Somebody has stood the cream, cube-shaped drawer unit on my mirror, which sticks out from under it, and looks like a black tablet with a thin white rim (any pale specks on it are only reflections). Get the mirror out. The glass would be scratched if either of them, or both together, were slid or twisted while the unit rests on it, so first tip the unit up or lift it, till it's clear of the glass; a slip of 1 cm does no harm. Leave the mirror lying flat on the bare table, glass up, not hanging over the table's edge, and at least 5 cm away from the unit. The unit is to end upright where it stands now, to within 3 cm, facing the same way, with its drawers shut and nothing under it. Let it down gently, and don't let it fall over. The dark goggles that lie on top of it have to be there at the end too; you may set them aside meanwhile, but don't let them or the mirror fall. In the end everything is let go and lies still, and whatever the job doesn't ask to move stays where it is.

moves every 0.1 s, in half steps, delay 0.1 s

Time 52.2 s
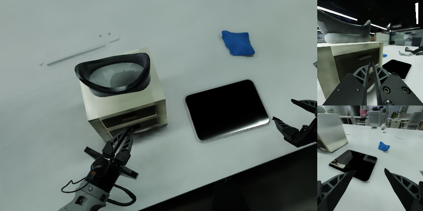C567 R573695330449553568580500560081e583664210 L469681313545505589589500455019e458668178

L485494451498500499540
L481484445500500500540
L478490451499498502526
L478482453498498499510
L472468450
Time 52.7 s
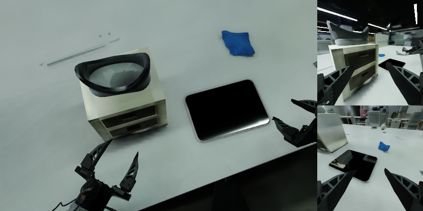C567 R573695330449553568580500560081e583664210 L465677300545505589589500455081e457666165

L473466459
L479470470
L489482485
L494494493
hold
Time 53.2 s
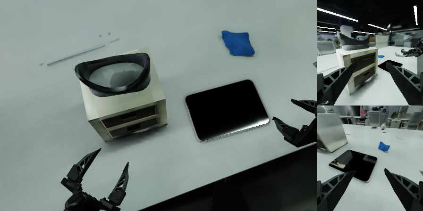C567 R573695330449553568580500560081e583664210 L461671294544505590590500456082e456664159

hold
hold
hold
hold
hold
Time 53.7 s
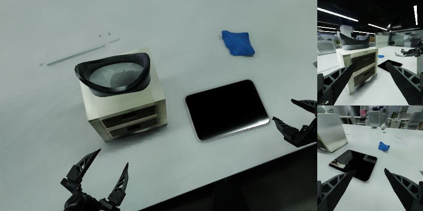C567 R573695330449553568580500560081e583664210 L461671293544505590590500456082e456664159

hold
hold
hold
hold
hold
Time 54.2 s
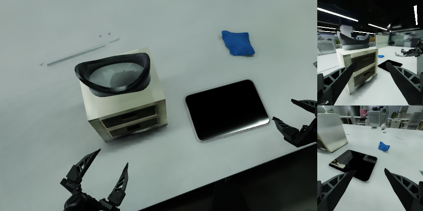C567 R573695330449553568580500560081e583664210 L461671293544505590590500456082e456664159

hold
hold
hold
hold
hold
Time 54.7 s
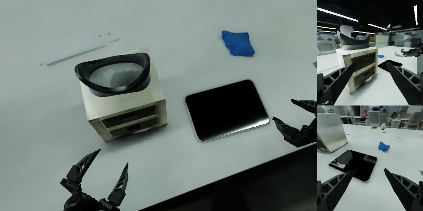C567 R573695330449553568580500560081e583664210 L461671293544505590590500456082e456664159

done
